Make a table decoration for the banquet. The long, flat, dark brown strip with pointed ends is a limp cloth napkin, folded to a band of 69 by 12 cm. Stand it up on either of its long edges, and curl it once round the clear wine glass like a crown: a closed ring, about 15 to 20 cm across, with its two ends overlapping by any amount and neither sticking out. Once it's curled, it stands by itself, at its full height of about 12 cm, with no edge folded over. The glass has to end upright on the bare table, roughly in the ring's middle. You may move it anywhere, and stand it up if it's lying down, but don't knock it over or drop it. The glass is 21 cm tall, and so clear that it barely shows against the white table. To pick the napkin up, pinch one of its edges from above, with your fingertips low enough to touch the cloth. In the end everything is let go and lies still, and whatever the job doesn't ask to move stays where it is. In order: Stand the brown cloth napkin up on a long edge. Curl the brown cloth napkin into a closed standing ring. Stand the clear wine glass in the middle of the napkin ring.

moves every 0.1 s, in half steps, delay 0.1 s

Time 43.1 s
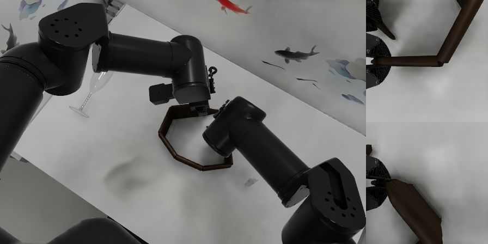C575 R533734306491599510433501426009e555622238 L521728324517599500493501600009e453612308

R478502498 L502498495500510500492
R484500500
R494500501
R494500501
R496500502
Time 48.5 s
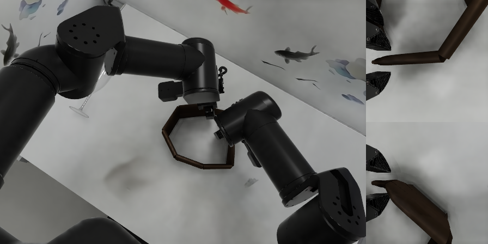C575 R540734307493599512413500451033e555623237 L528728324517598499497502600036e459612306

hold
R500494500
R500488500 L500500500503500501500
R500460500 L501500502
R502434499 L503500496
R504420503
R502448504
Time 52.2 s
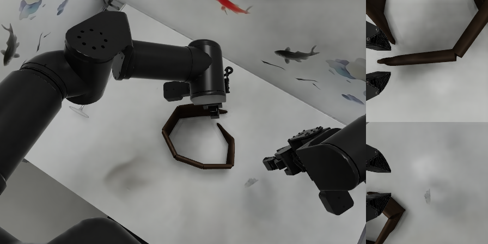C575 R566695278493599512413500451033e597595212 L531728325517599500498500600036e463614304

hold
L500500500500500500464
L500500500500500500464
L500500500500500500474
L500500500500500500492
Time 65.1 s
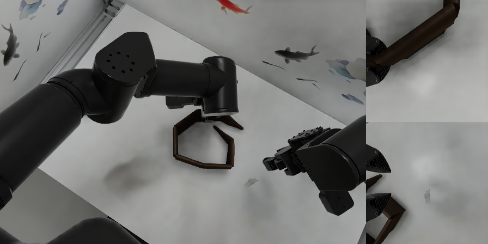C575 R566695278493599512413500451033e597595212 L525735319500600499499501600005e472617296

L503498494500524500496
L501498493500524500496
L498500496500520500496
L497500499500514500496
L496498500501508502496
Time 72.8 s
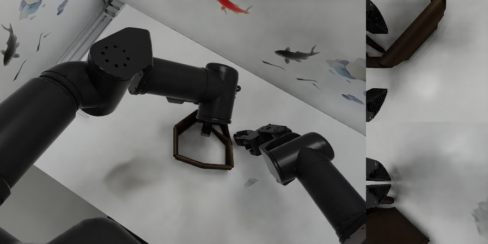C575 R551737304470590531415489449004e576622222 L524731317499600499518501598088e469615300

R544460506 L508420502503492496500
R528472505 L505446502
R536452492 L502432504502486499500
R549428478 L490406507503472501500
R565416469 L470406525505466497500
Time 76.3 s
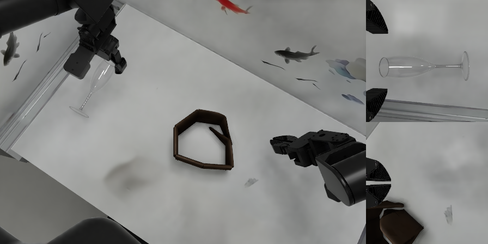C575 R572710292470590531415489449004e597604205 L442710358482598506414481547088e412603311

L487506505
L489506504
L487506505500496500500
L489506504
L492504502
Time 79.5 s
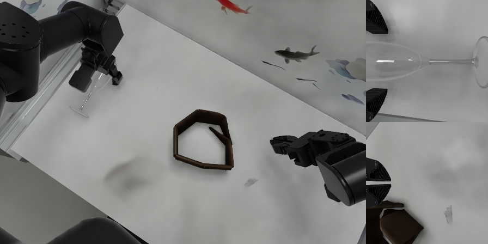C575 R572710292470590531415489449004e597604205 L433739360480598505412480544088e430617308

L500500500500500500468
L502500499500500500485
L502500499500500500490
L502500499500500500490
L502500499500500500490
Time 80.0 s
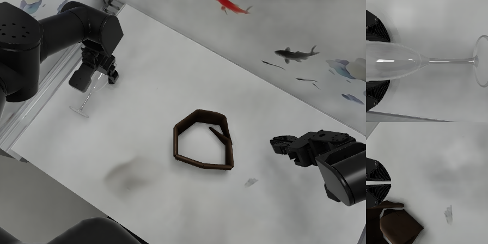C575 R572710292470590531415489449004e597604205 L433739360480598506413479544061e430617308

hold
hold
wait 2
L502482499501502497490
L504462498
L506446499503502496490
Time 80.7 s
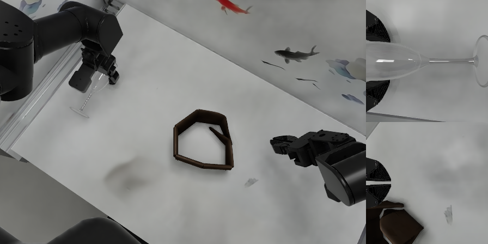C575 R572710292470590531415489449004e597604205 L433737360480598506413480544061e426615308

L519442497504506495490
L525438491510510493490
L527434487511512492490
L538428477516518487490
L548424471520522482490
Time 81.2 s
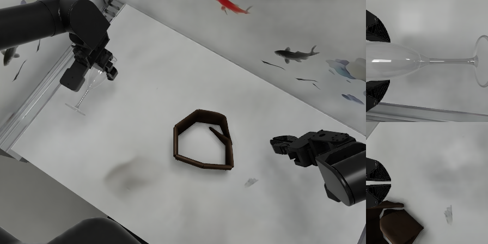C575 R572710292470590531415489449004e597604205 L437721357486598514415481549061e406606307

L555422463521524480490
L556422460521524480490
L563420457521524480490
L568420454521524480490
L577420449520524478490
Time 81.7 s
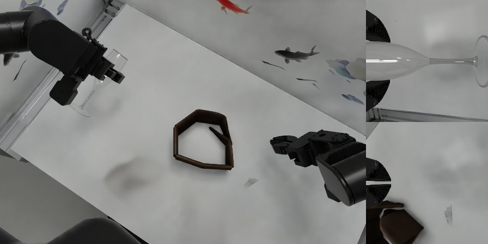C575 R572710292470590531415489449004e597604205 L452702348508594533423485562061e387595299

L576424447518522479490
L577426445518522479490
L580426445517522477490
L569442451515518481490
L559456459511516483490
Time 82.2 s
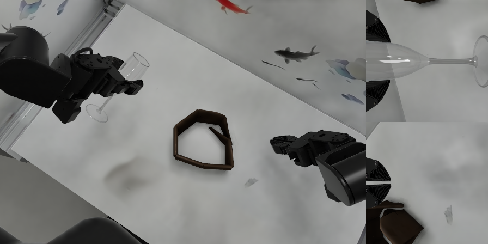C575 R572710292470590531415489449004e597604205 L471683335532584543433488574061e380588294

L551462461510514485490
L531476477506508490490
L536480474506510490490
L545476469508512486490
L557472458509514484490
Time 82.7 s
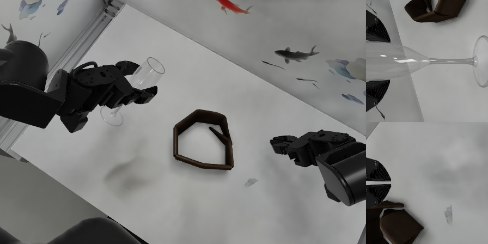C575 R572710292470590531415489449004e597604205 L482675327547576545440489579061e378588293

L535486472506508490490
L537488471505508488490
L548482467508512485490
L558480455507514483490
L558486455507514483490
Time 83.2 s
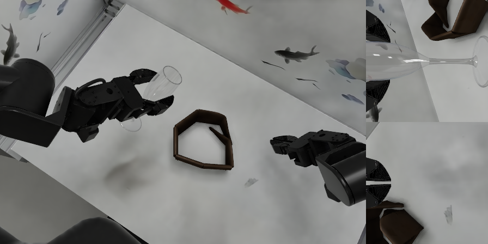C575 R572710292470590531415489449004e597604205 L494670319560566545447491584061e380590293

L560492456507516480490
L551496461507514483490e511538499
L548500463507514483490e511542496
L554496461506514478490
L542500468505510484490
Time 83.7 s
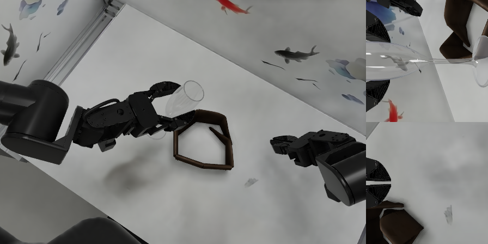C575 R572710292470590531415489449004e597604205 L509667309576551540457493590061e383599294

L538502470504512482490
L543500470506516478490
L529504478503512485490
L522506481503510485490
L525500484506512481490
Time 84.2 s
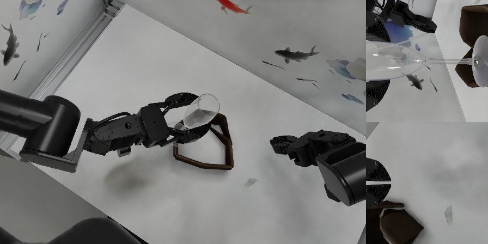C575 R572710292470590531415489449004e597604205 L518666302587536532467496594061e386607294

L523506480502512483490
L517504486502512483490
L515502490504512482490
L511504492503510485490
L508504493501506490490
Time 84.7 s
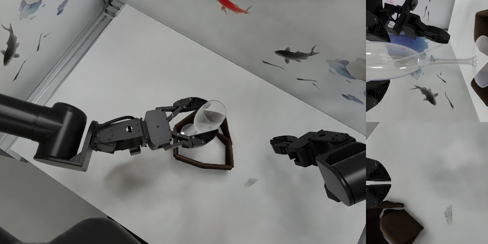C575 R572710292470590531415489449004e597604205 L523666298595520523477498597061e389613293

L508504493500506488490
L510502493502510483490
L508506493501510486490
L505508497501510486490
L505506497502512478490
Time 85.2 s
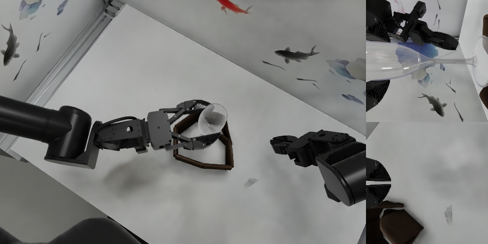C575 R572710292470590531415489449004e597604205 L525666296598508516484499599061e392618292

L502508499502508487490e515530485
L501508502
hold
hold
hold
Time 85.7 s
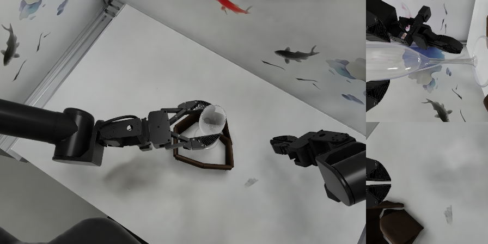C575 R572710292470590531415489449004e597604205 L526667296599501511489500599061e395623289

hold
L502526499
L502554499500498500490
L500576500
L497578499
L497578499
L497576499
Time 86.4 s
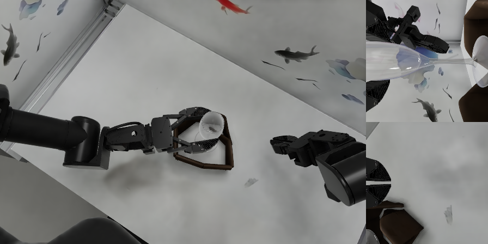C575 R572710292470590531415489449004e597604205 L526681296599500512488500599061e401631286

L499566498
L497556499
L498540501
L499532503
L499526503
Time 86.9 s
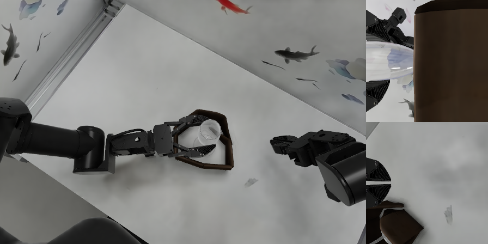C575 R572710292470590531415489449004e597604205 L526694295599501512488500599061e408639281

L499524503
L499520503
L499514503
L499512503
L499512503
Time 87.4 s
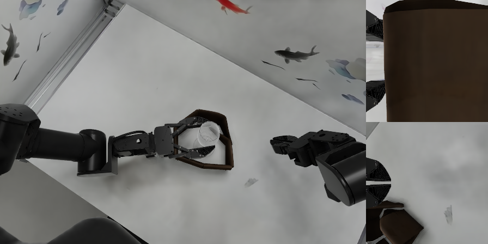C575 R572710292470590531415489449004e597604205 L526699295599501512488499599061e412642278

L499512503
L499510503
L500508500
L500504500
hold
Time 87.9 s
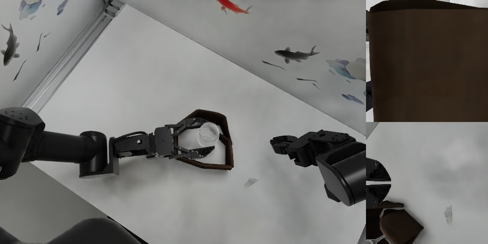C575 R572710292470590531415489449004e597604205 L526702295599501512488500599061e414643277

hold
hold
L499500503500500500533
L499500503500500500533
L501500502500500500527
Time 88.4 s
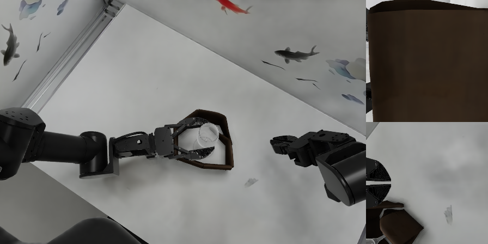C575 R572710292470590531415489449004e597604205 L526701295599501512488500599073e414643277

L500502500500500500511
hold
hold
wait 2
L493498499
L483498498
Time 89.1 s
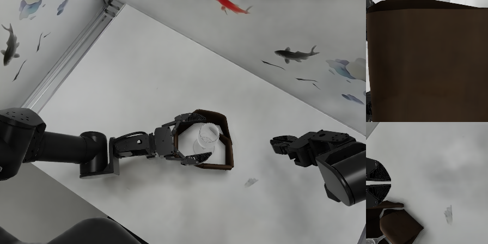C575 R572710292470590531415489449004e597604205 L526701296599501512488500599092e414643277

L456494494
L435490490
L444494489
L448488487
L442478486
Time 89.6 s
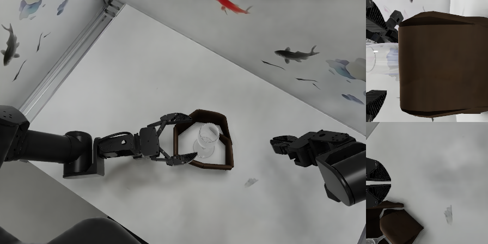C575 R572710292470590531415489449004e597604205 L516700295599501512488499599092e407640277

L433480486
L462488489
L459476488
L443458488
L444464489
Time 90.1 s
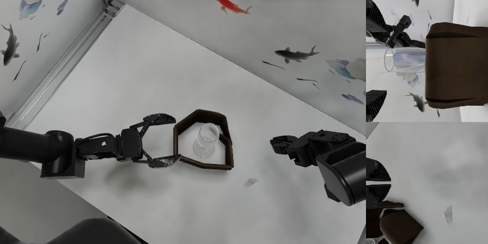C575 R572710292470590531415489449004e597604205 L503693293599500512488499599092e397633279

L466472489
L487484493
L494496497
L498500496
L498500496
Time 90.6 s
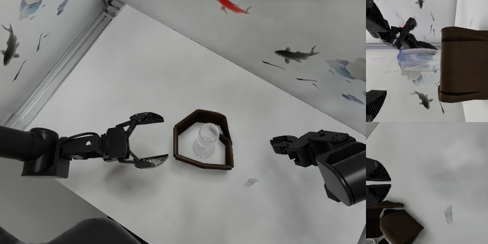C575 R572710292470590531415489449004e597604205 L496688292599501512488499599092e390627280

L498500496
L498500496
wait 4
R500500500500500500540
R500500500500500500540
R500500500500500500540
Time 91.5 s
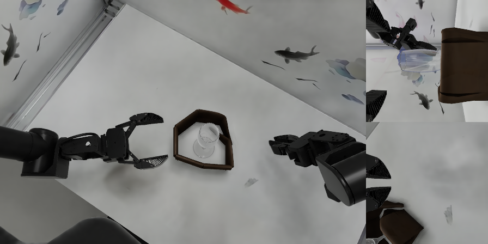C575 R572710292470590531415489449022e597604205 L496688292599501512488500599092e390627280

R500500500500500500529
R500500500500500500518
R500500500500500500509
hold
hold
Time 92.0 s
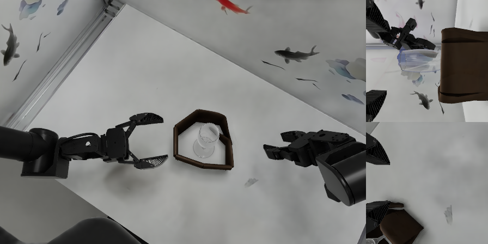C575 R572710292470590531415489449059e597604205 L496688292599501512488500599092e390627280

hold
hold
hold
hold
hold
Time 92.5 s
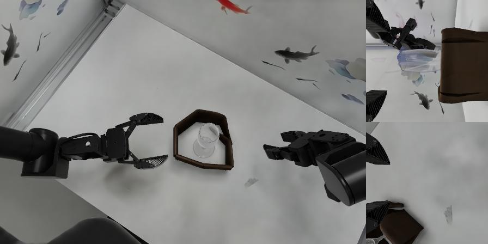C575 R572710292470590531415489449059e597604205 L496688292599501512488500599092e390627280

hold
hold
hold
hold
hold
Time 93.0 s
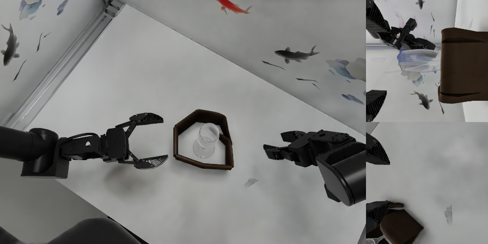C575 R572710292470590531415489449059e597604205 L496688292599501512488500599092e390627280

hold
hold
hold
hold
hold
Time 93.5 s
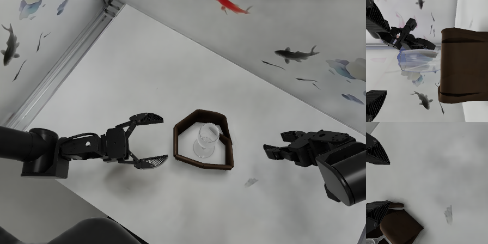C575 R572710292470590531415489449059e597604205 L496688292599501512488500599092e390627280

done
